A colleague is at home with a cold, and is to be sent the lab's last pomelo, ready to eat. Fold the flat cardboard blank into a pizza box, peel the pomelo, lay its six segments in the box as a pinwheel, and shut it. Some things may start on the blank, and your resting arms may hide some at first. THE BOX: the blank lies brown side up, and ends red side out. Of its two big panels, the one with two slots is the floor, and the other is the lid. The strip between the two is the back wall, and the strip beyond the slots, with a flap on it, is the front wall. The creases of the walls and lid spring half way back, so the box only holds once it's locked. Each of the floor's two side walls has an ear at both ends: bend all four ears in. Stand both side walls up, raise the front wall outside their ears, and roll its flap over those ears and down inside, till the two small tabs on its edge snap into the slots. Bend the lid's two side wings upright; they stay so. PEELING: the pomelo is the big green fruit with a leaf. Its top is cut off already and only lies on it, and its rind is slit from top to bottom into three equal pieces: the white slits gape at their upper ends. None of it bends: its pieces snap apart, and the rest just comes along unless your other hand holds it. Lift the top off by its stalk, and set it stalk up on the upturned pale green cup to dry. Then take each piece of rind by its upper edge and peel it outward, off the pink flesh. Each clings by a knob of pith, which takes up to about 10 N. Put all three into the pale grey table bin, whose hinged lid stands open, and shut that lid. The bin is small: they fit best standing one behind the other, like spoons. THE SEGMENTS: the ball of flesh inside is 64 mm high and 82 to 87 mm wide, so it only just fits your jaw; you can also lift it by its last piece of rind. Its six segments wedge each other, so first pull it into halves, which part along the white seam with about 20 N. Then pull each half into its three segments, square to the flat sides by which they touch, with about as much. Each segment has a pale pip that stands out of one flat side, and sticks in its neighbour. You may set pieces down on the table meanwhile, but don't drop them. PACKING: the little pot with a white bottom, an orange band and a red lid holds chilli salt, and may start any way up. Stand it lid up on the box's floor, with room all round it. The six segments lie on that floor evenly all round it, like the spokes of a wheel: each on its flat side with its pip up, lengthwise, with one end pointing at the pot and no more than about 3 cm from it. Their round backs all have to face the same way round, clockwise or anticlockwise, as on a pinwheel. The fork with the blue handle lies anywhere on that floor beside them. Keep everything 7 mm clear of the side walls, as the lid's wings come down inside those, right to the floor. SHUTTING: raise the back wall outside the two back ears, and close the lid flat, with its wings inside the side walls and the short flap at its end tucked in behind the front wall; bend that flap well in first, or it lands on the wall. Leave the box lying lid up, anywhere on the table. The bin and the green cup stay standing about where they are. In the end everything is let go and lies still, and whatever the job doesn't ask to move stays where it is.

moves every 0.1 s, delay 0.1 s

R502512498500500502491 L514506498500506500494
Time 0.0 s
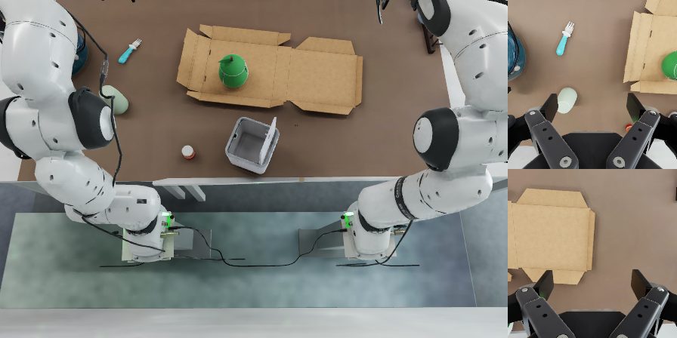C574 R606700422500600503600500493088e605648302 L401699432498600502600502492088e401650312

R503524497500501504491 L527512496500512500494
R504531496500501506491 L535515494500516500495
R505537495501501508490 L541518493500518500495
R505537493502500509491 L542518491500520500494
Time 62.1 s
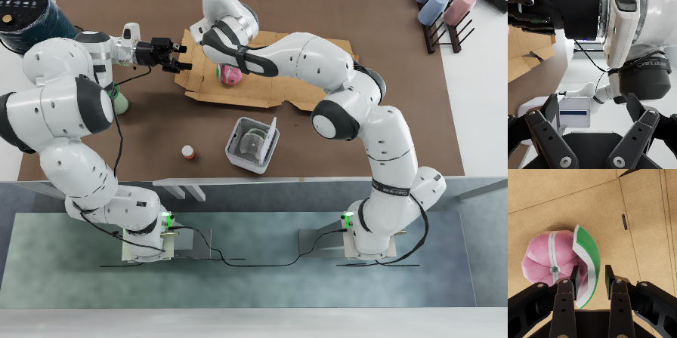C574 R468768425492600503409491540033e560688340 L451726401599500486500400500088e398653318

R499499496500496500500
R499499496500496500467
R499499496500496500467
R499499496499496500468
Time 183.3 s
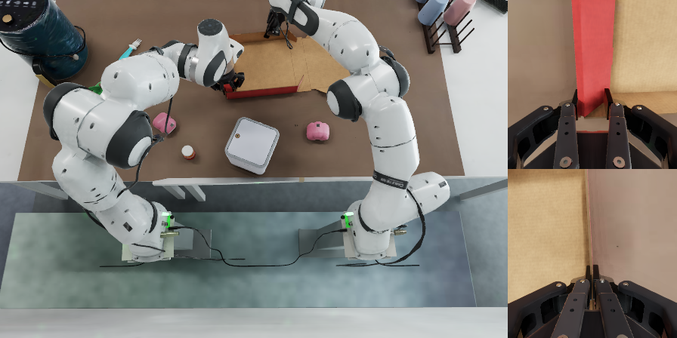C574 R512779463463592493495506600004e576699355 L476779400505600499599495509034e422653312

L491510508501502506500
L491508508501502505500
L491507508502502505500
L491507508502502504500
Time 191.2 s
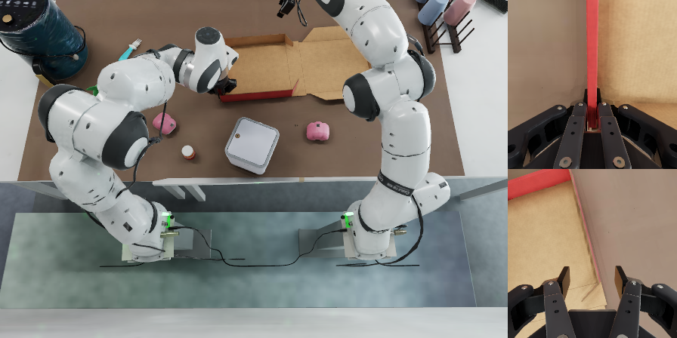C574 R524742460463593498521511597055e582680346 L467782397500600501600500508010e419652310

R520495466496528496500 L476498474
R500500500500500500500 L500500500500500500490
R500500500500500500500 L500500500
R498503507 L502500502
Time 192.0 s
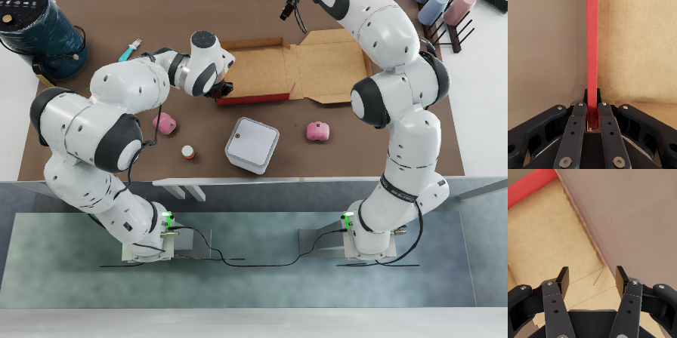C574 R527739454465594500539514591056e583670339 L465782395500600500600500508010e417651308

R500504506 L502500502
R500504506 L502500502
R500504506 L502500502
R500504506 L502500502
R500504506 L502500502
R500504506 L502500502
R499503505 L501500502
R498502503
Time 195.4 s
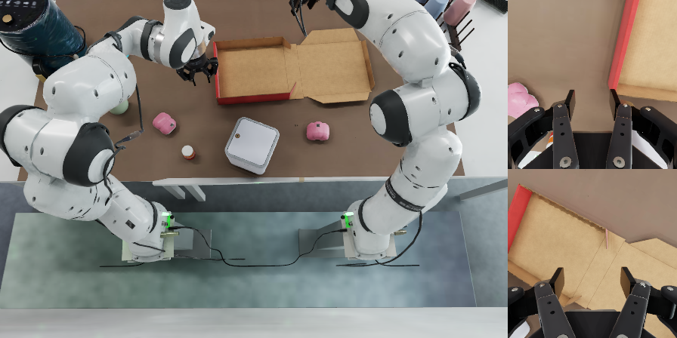C574 R539723443474596507584519550067e589657322 L452756397502600494597499523048e405647299

R515500471498521498500 L453493472491482494510
R514500472498521498500 L455493472491482493508
R514500471498520498500 L456493473491482493509
R514500472498521498500 L457493472491481493509
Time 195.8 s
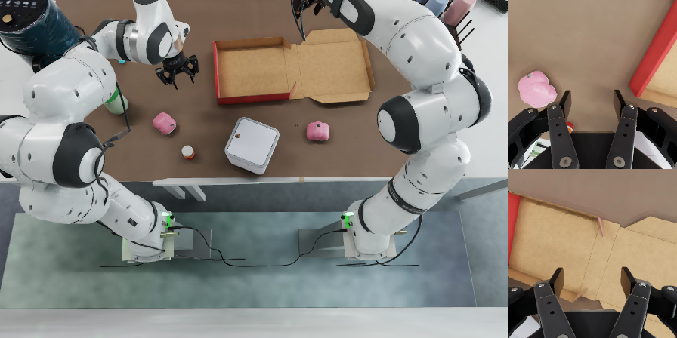C574 R543723438478597508592518533067e591654317 L437755394508599487592498539058e400646296

R514501472499520498500 L459493473491482493509
R514501472499520498506 L459492473491482493509
R514501472499520498506 L459492473491482493509
R514501472499520499506 L461493474492482493508
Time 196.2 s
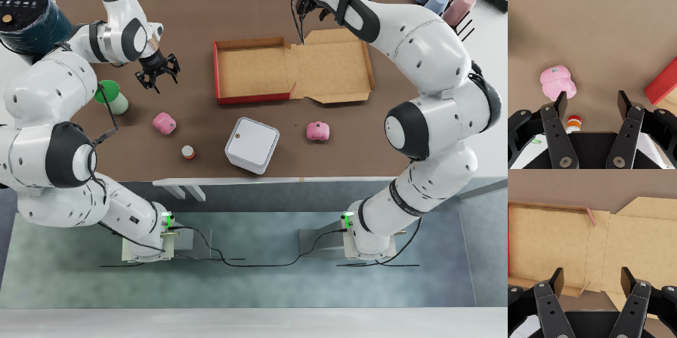C574 R547723433482598509598516513073e594651312 L421755391515597480583499556076e396646293

R514500472499521499500 L462496473492481493510
R514500471499521499500 L463499472491481493510
R513501472499520498500 L468501472491482493508
R514501470498521498500 L481513471493485494500
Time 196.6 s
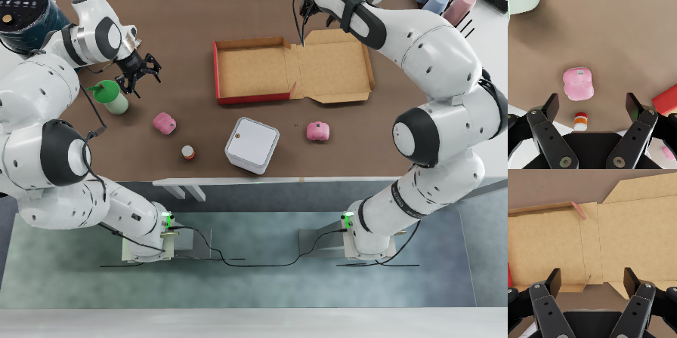C574 R551722428486599509599515493073e596650308 L406755387522595476572501570085e393646292

R515501467497524498500 L494526471494488494500
R512501471498518499500 L504523475496492495500
R513501468498520498506 L512530478498495496500
R515501466497522498506 L516535481499497497500
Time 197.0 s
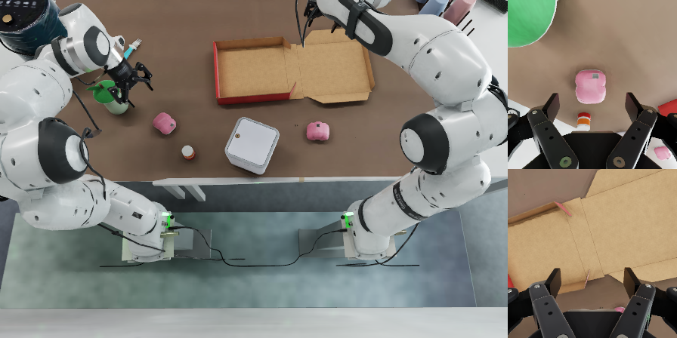C574 R554722424489599508596513476073e599648304 L403761382527593474566502575085e393646292

R517501462496525497508 L514528484499497498500
R517500460496526497500 L512518487
R517500460497527497500 L510508491
R518500460497528497500 L509501494
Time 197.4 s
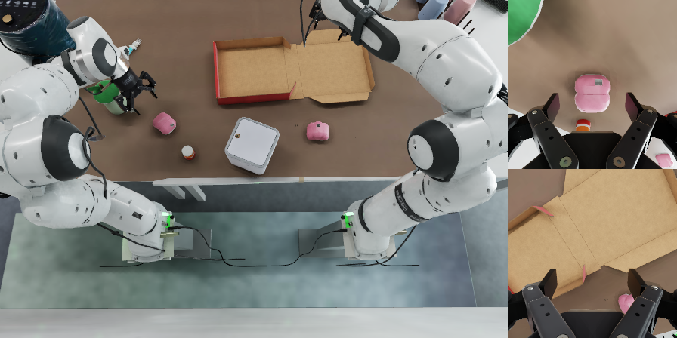C574 R559722417494600505586508450081e602647300 L405769379527593474565503576085e393646293

R518501462497526497500 L509499494
R517501465497523497500 L509499494
R516502469498520498500 L509499494
R512503476500514498500 L509499494
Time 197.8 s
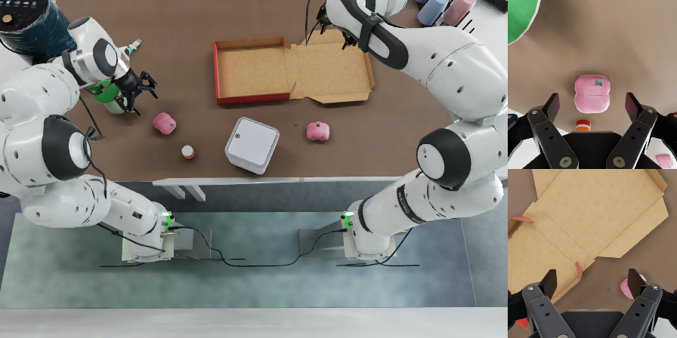C574 R563721411496600502574504433081e604646296 L405769380527593474565503576085e393646293

R510503478500512498506 L508499494
R509503479500511498506 L507500494
R510503478500511497506 L506499494
R510502479500511497500 L504499495
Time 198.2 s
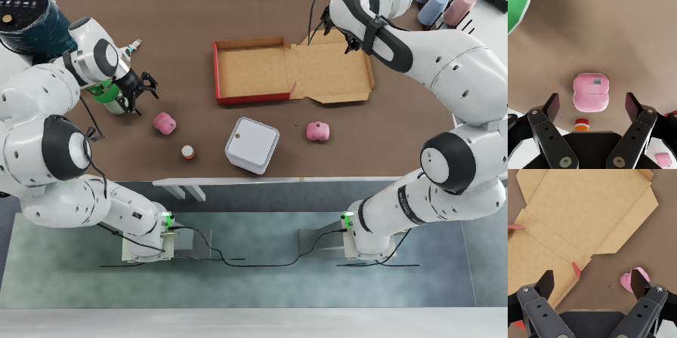C574 R565721408497600500566502425087e606646294 L406769379528592474564502577085e393646293

R510502478500511497500 L504499495
R510502479500510498500 L504499495
R508503482501507498500 L504498495
R507503484501505498500 L504498496
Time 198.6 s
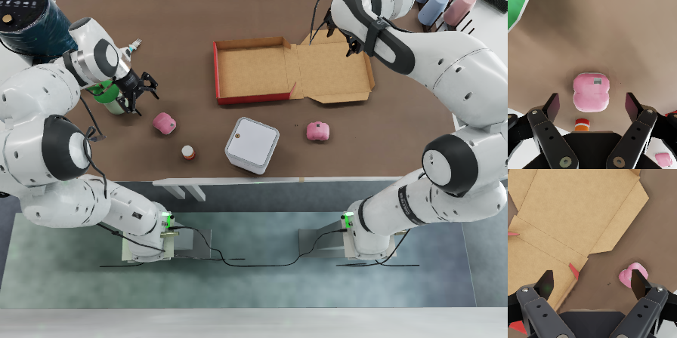C574 R566721406498600498559500420087e606646293 L406769379528592474564502577085e393646293

R505503485502504498500 L504498496
R505503486502503498500 L504498496
R504503487502503498500 L504498496
R504503487502502499500 L504498496
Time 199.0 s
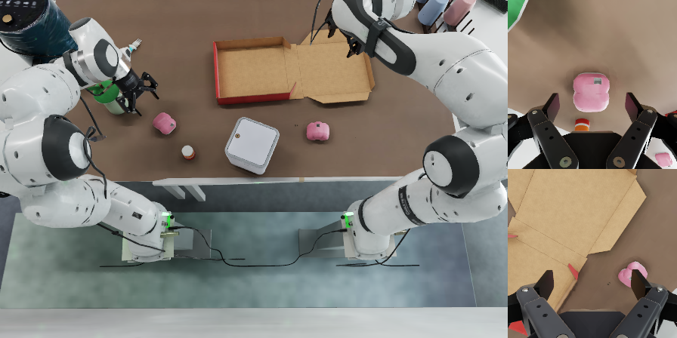C574 R567721405498600498558500419087e606646293 L406769379528592473564502577085e393646293

R505503487502502499500 L503498496
R505503487502502499500 L502498496
R504503487502502499500 L501497497
R504503487502502499500 L501498498
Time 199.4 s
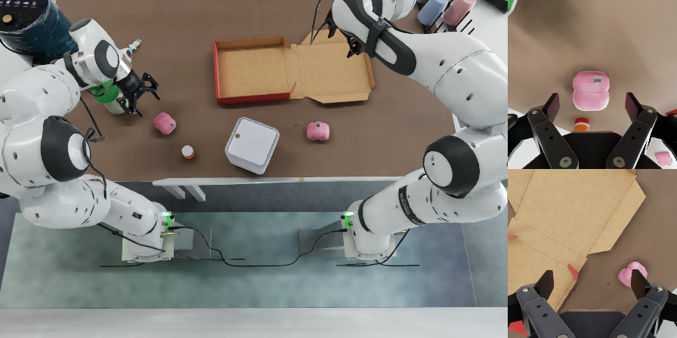C574 R567721405498600498558499418087e607646292 L407769378529592474564501576085e393646292

R504503487502502499500
R504503488502502499500
R504503488502502499500
R503503489
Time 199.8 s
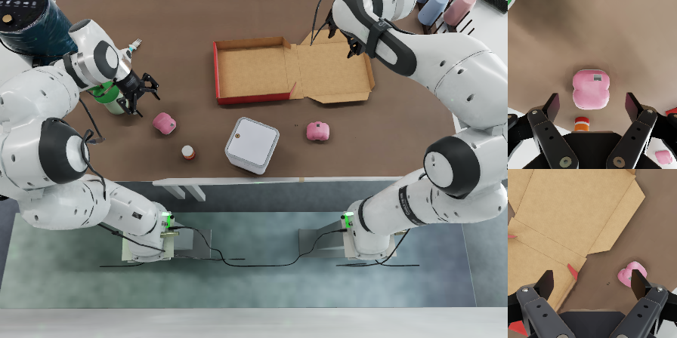C574 R567721404498600498558500418087e607646292 L407769378529592474564501576085e393646292

R503504490
R503504492
R502504493
R501503496
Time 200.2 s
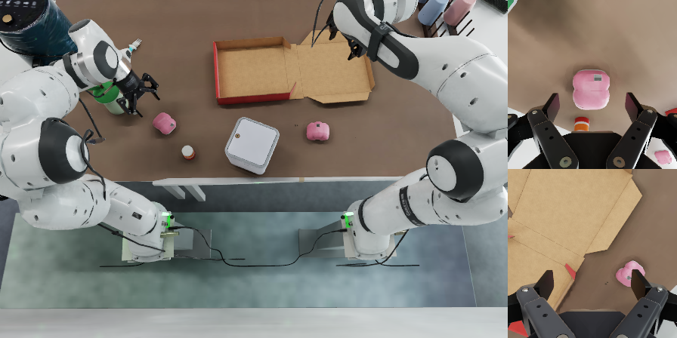C574 R567721402499600498557499418087e608646290 L407769378530592474564501577085e393646292

R501503497
R501504498
R501504498
R501504498 L502509496
R501503498 L506519493
R501503498 L508525491
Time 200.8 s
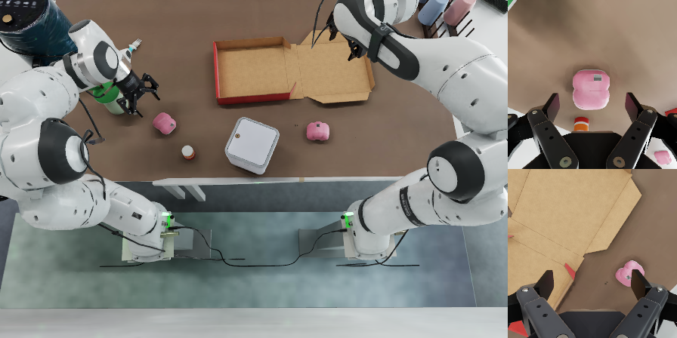C574 R567721402499600499557500418087e608646290 L407769378530592474564501577085e393646291

R501503497 L509528490
R501502498 L507526493
R501502498 L505524495
R501502498 L503522498
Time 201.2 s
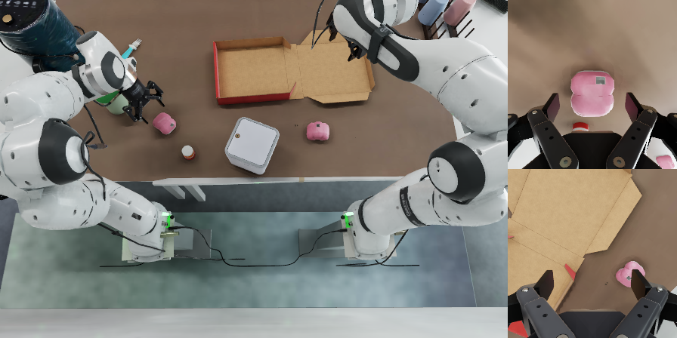C574 R567721402499600499557500418087e608646290 L411776374531592475562500578085e393646292

R501502498 L503522499499503500500
R501501498 L503523499499504500500
R501501498 L502524499499504501500
R501501498 L500520501499504501500
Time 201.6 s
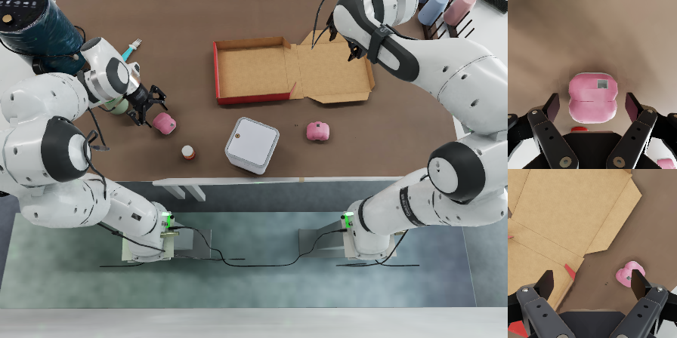C574 R567721402499600499557500418087e608646289 L412780373531592475562500579085e394646293

R501502498 L499515502499504501500
R501502498 L498510503500504501500
R501502498 L498507504500503500500
L498506504500503500460
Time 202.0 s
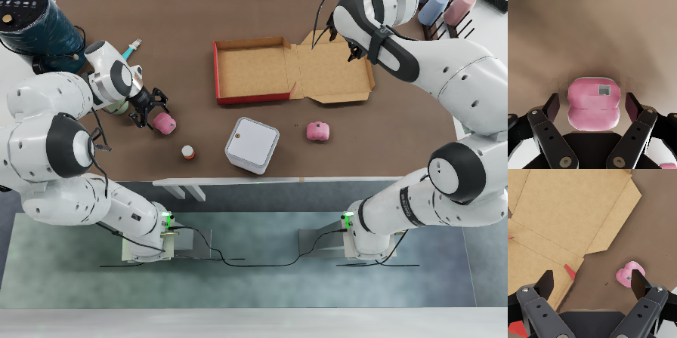C574 R568721402499600499557500418087e608646289 L412783372530592475562501578085e395646295

L498506504500503500460
L498506503500504500460
L498506503500504500460
L498507503500504500460
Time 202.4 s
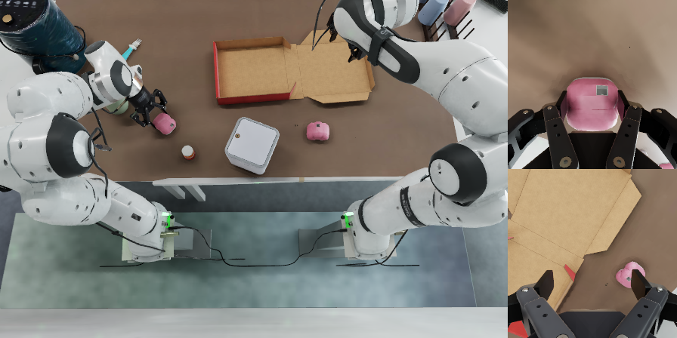C574 R568722402499600500556500417087e608646289 L413783372531592475562501578064e395646295

L498507503500504500460
L498507503500504500490
L498507503500504500490
L498507503500504500490
L498507503500504500490
L498507503500503500490
L498507503500503500490
L498507503500503500490
L498507503500503500490
L498492503500503500490
L498477503500503500490
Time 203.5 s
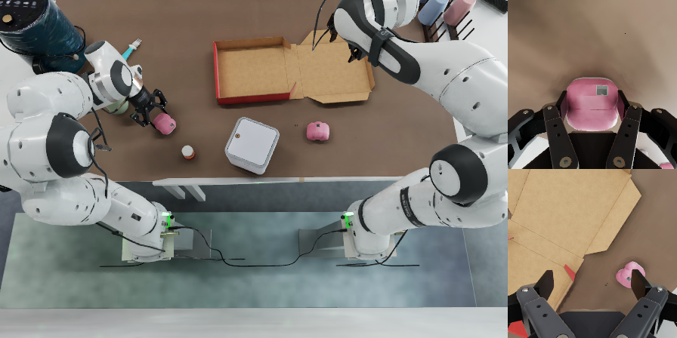C574 R568722401499600500556501417087e609646288 L413783372531592475562500578064e395646295

L498462503499503500490
L496461502
L498455502499501500490
L502452500499499500490
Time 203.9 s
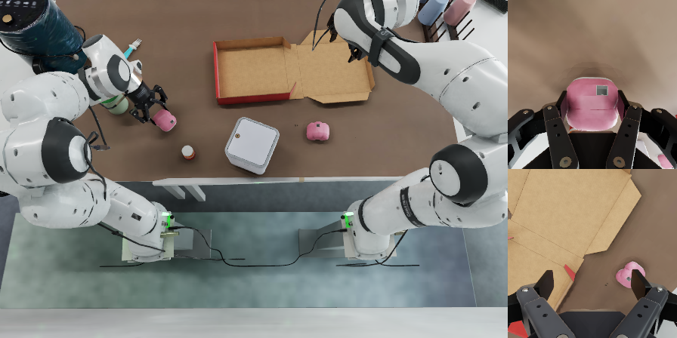C574 R568722401499600500556501417087e609646288 L414776373532591475564499577064e393646292

L506449500498498499490
L502460499
R493497499498502504500 L511467501497496498490
R487495497497505508500 L520474502495494495490
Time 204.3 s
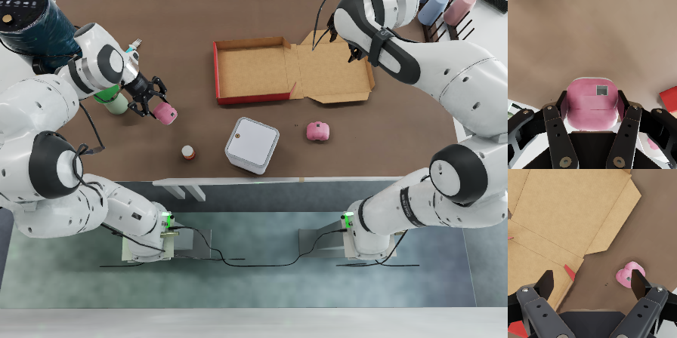C574 R568722401499600500556501417087e609646288 L418763374537590476561496579064e391646285

R480493495495507512500 L532475504494492492490
R482493496496505511500 L526480504495494493490
R481491495495505513500 L530481505495493493490
R479490495495506515500 L535481506494492491490
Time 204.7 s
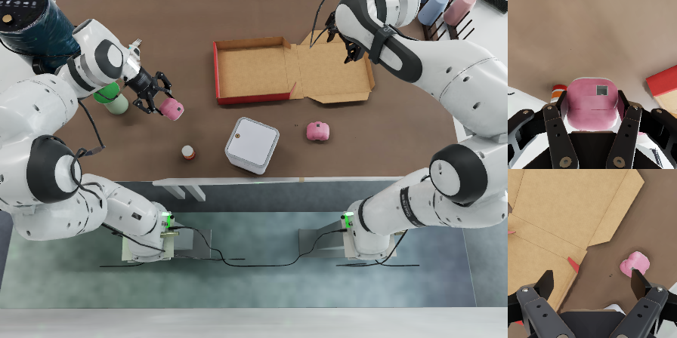C574 R564721400492600498552502415087e609646288 L427758375546586476555494583064e390646284

R476488494494508517500 L542479507494491489490
R482489495495506513500 L532483505495494492490
R481488495495506513500 L533484506494494492490
R479488494495506515500 L536483508494492491490
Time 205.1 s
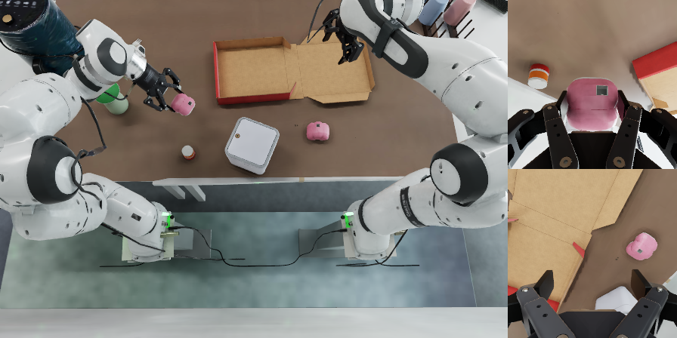C574 R559720399480598495546505411087e609646288 L438754376557579478547491588064e391646284

R476487493494507517500 L542481509494491489490
R482489494495506513500 L532486508495494493490
R481489493495506514500 L533487509495494493490
R478488492495506515500 L536486511494492492490
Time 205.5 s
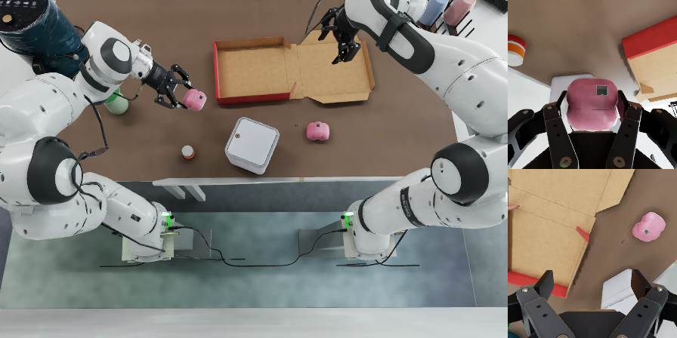C574 R554718398469595493540506408087e610646288 L449749377567571480538490592064e391646285

R476488490494507517500 L543485513494490490490
R482490492495505514500 L533490511495493493490
R481490492496506514500 L534491510495493493490
R479489491496507515500 L537489511495492491490
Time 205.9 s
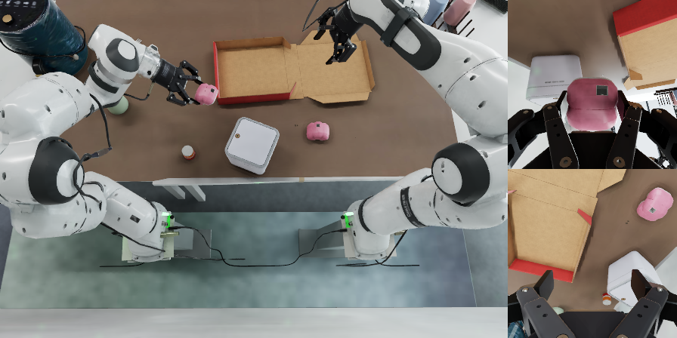C574 R549716397459591490534506406087e610646288 L460745379576563483529490595064e392646286

R476488490495508517500 L543486512495491489490
R481490491496506514500 L533491509496494493490
R481489491496506515500 L534492508496493493490
R479488491495506516500 L537490509495492491490
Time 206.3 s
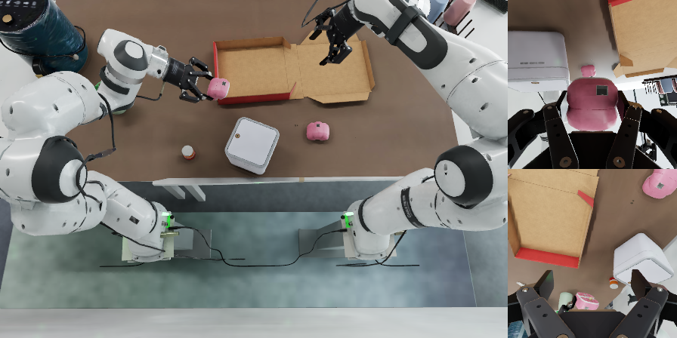C574 R544714395448585490527506404087e611646286 L470741382583554488520491598064e393646287

R476487490495507518500 L543487509495491489490
R481489492496506514500 L534491506496494493490
R480488491496506514500 L535491507496494492490
R478486490495506516500 L538489509496493491490
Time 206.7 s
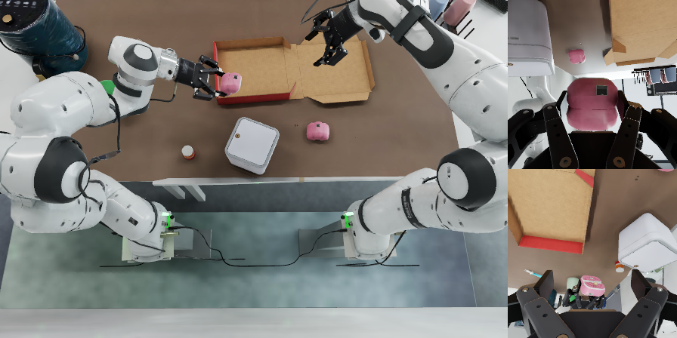C574 R540713394440579491521505402087e612646285 L480737383589546493511493599064e395646288

R474485490495507518500 L544486510495491489490
R480487491496506514500 L535491508497494492490
R480487491496506515500 L536491508498494492490
R478485491496506516500 L539489510498493490490
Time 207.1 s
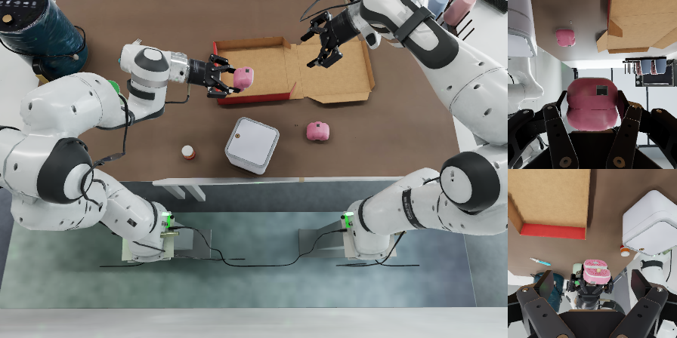C574 R535711393431571492515503401087e613646283 L491734385593537500501497600064e397646290

R475483490495507518500 L544486511498492489490
R480486492496505514500 L536490509499495492490
R478495492498503511500 L524495508500498496490
R476500494499502508500 L513496509
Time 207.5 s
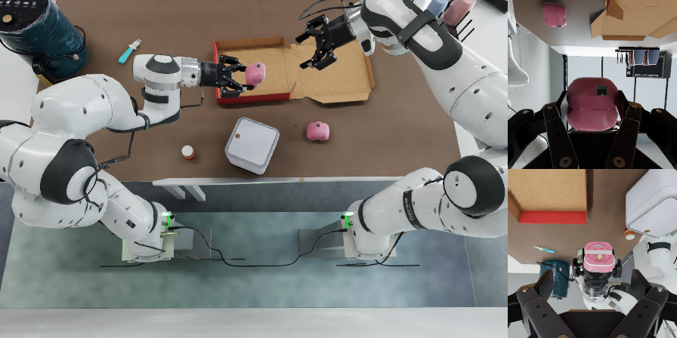C574 R530710391423563493509500400087e614646282 L501731385596528507493502600064e399646291

R473504495500501506500 L508496510
R478502496500500505500 L507496509
R479501497500500505500 L507496508
R480500499500500505500 L507496508
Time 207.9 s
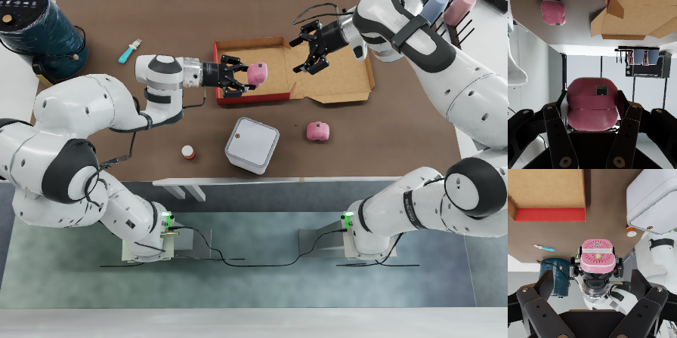C574 R525713389422562494507499400087e614646282 L502730386596527507492502600064e399646291

R480501501500500505500 L506497507
R481502501501500505500 L506499506
R481502502501499505500 L506499505
R481503503501499504500 L506499505
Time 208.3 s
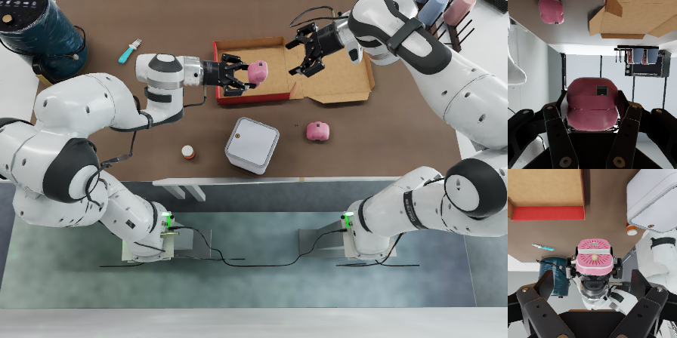C574 R523714388421561494507499400087e614646282 L502730387596527507492502600064e400646292

R481503504501499504500 L505498505
R482503505501499504500 L505498504
R484501505501499504500 L505498504
R487500505501499504500 L505498504
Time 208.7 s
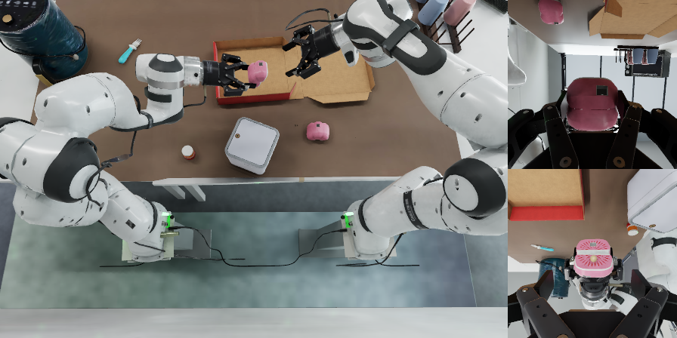C574 R520715388421562494506499400087e613646283 L502730387596527507492502600064e400646292

R488498505501499505500 L505498504
R489497504501499505500 L505498504
R489497504501499505500 L505499504
R489497504501498504500 L504499502
